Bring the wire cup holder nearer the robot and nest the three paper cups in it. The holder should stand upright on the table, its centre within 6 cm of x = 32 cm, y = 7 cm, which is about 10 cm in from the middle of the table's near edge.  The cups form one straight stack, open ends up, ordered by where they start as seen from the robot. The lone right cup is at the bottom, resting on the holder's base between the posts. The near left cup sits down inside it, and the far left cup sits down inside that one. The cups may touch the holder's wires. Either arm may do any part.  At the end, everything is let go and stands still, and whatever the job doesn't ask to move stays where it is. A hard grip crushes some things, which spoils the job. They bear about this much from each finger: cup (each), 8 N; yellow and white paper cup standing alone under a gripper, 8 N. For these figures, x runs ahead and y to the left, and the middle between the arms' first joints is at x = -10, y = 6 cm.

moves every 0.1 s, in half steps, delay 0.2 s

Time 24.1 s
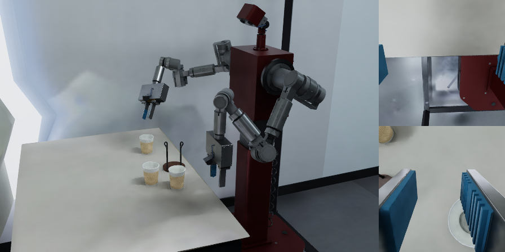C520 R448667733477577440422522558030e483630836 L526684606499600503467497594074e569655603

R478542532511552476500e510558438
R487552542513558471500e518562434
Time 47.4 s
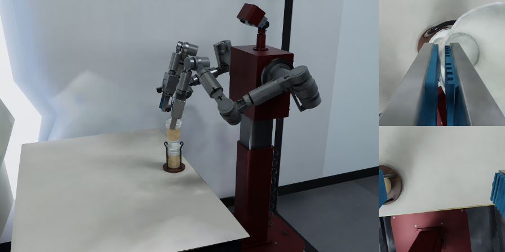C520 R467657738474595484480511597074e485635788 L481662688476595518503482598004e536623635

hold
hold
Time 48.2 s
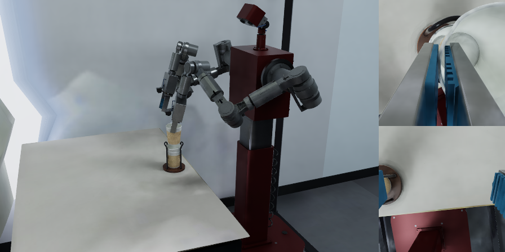C520 R467657738474595484480511597074e485635788 L481667688476596518502482598004e537626635

L498526499
L501520498
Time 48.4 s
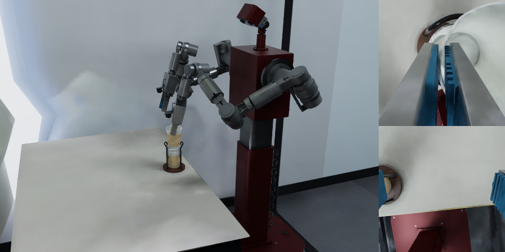C520 R467657738474595484480511597074e485635788 L481669689476596518503483598004e537627635

L500520500
L500526500
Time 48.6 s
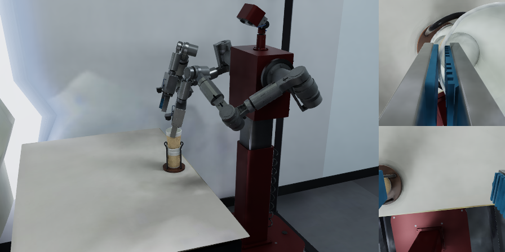C520 R467657738474595484480511597074e485635788 L481672688477596517503483598004e538629634

L502528501
L500528500
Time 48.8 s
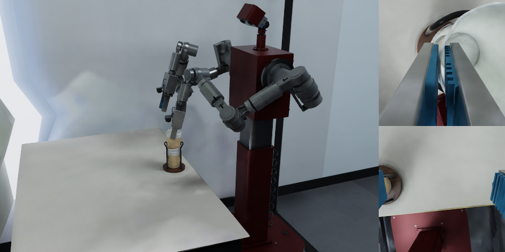C520 R467657738474595484480511597074e485635788 L481674688476596517503483598004e538630634

L500530500e511528504
L500528500e511530506
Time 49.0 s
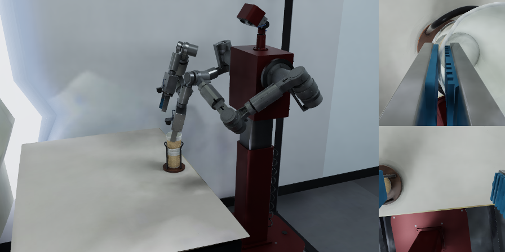C520 R467657738474595484480511597074e485635788 L481677688477596517503483598004e539632634

L500528500
L500520500
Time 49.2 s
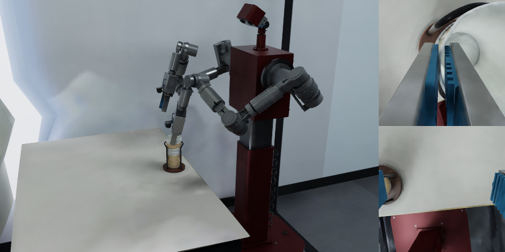C520 R467657738474595484480511597074e485635788 L481681688476596517503483599004e540635634

L502510501499500502524
L500502500499500502524
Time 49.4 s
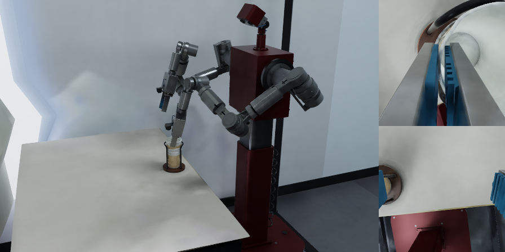C520 R467657738474595484480511597074e485635788 L481683688476596517503483598004e541636635

L500500500500500500507
hold
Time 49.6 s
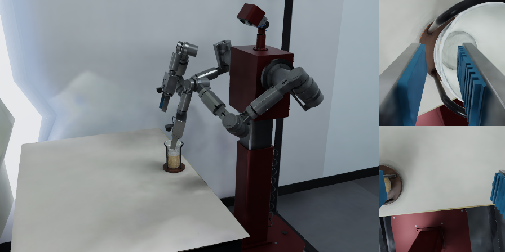C520 R467657738474595484480511597074e485635788 L481684688476596517503483599024e541637635

hold
hold
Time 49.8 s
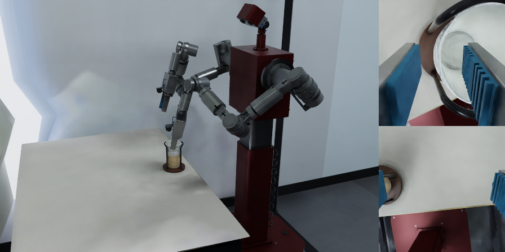C520 R467657738474595484480511597074e485635788 L481684688476596517503483599028e541637635

L501482498
L499462497
L502440484
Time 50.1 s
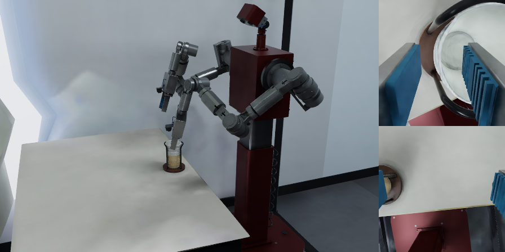C520 R467657738474595484480511597074e485635788 L481684688476596517503483599028e541637635

L508428473
L518430451
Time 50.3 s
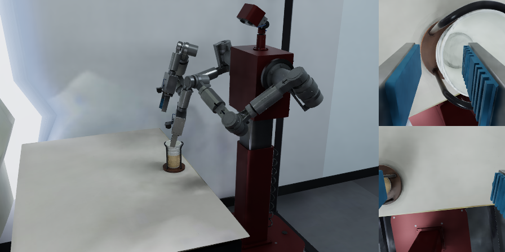C520 R467657738474595484480511597074e485635788 L481679687476596517503483599028e540634634

L525436431
L526438422
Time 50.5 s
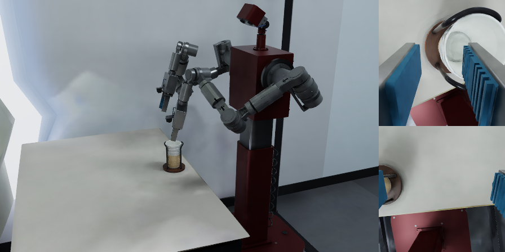C520 R467657738474595484480511597074e485635788 L483671683476596517504483599028e539631632

L526438422
L524446428493500506540
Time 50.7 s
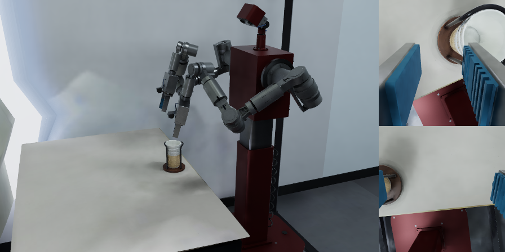C520 R467657738474595484480511597074e485635788 L486664676476596517503483599028e539629627

L520454439485500512540
L511478466490498505523
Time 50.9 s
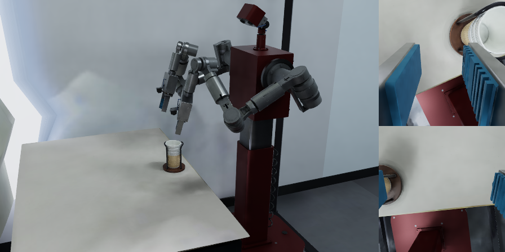C520 R467657738474595484480511597074e485635788 L488658667475596516503484599039e540627621

L503494491497498501507
hold
